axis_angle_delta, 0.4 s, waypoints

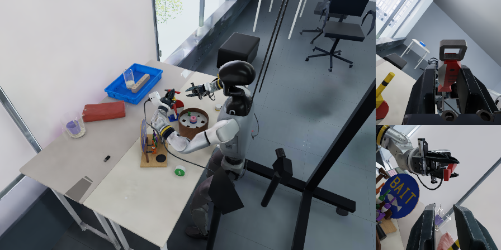R 278 -124 203, 43 85 30, 52 -50 69, 17. L 328 -39 265, 4 -96 29, -76 16 63, 17. Camera -102 813 966, 26 -66 -70, -93 -38 1

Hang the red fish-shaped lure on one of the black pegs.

right position: -0.5 -1.4 -0.5; rotation: -0.36 0.34 -0.87 0.3; gripper: 1.8
left position: 0.8 2.3 3.3; rotation: 0.69 -0.64 -0.34 18.3; gripper: 0.0
